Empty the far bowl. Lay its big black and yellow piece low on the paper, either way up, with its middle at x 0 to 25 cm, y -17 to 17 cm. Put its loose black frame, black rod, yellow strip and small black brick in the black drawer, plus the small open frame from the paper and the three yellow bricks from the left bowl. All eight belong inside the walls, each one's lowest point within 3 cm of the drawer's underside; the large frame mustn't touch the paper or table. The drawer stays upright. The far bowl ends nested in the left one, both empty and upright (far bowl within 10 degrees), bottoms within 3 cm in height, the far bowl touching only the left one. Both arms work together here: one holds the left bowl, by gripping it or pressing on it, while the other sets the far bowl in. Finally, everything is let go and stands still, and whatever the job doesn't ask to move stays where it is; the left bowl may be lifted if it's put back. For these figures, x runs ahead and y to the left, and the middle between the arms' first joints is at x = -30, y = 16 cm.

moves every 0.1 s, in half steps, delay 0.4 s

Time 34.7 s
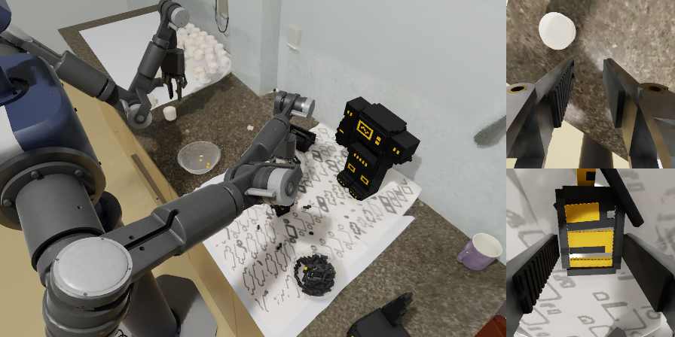C549 R533740446509599507592495462055e501651363 L430710518492600498597507477026e406686478

R500488500500500500507
R500476500
R502484501
R502484501
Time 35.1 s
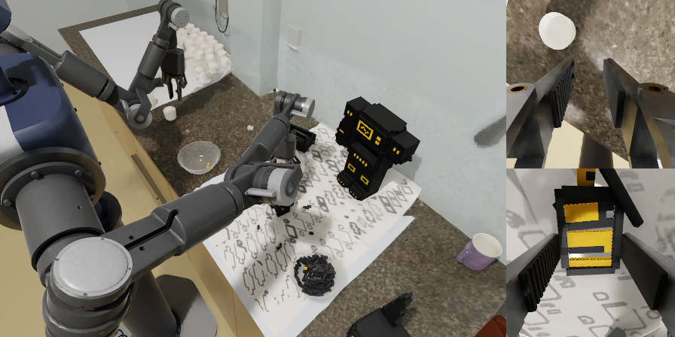C549 R533740447509599507592495462053e501651363 L430710518492600498597507477026e406686478

R500476500
R502482501
R502482501
R500476500
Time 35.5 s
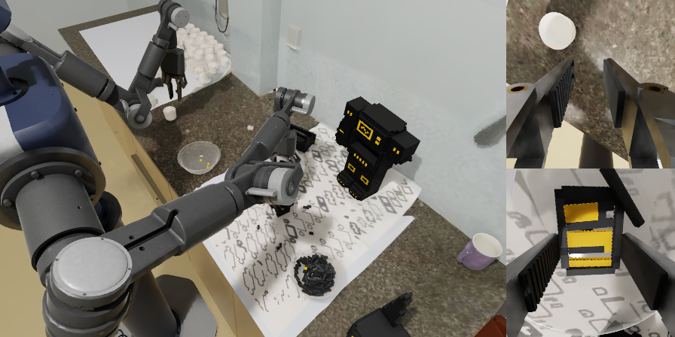C549 R533737447509599507592495462053e502651363 L430710518492600498597507477026e406686478

R502484501
R502484501
R500476500
R502482501e511488495
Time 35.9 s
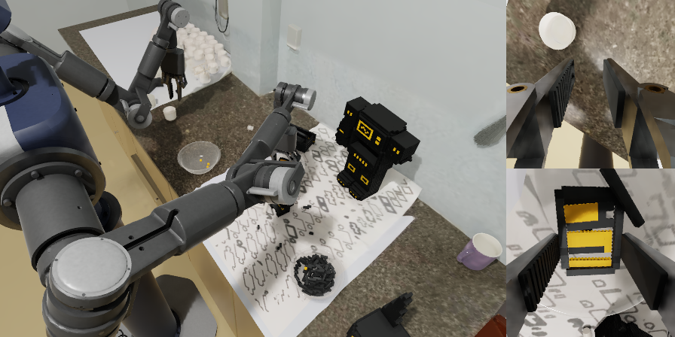C549 R533733447508599507592495462053e502650363 L430710518492600498597507477026e406686478

R502482501e513486495
R507476497
R504484501
R502482501
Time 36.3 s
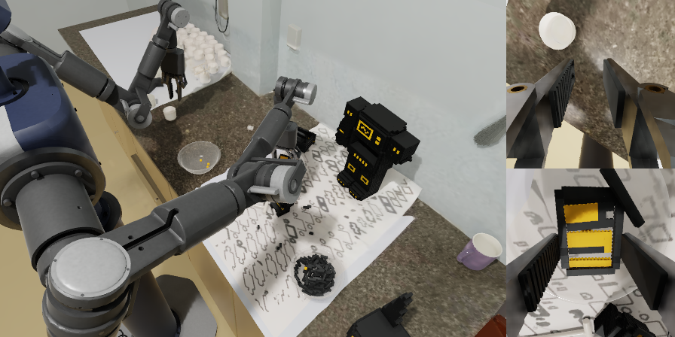C549 R532728447508599508592496462053e503648363 L430710518492600498597507477026e406686478

R500474500
R500484500
R500496500
hold
